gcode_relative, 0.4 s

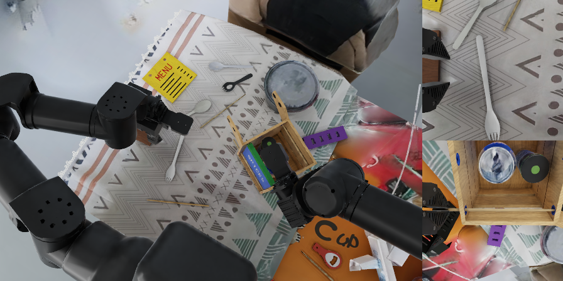R 377 -183 158, 42 -27 -87, 73 -46 50, 4. L 299 274 55, 0 0 -100, -100 -7 -1, 34. Camera 164 18 1035, 19 11 -98, 49 -87 0

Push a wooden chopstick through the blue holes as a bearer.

T1 G91 G1 X4.3 Y5.9 Z-0.6 A0.0 B0.0 C0.0 S0.0
T2 G91 G1 X0.0 Y0.0 Z0.0 A0.0 B0.0 C0.0 S35.6
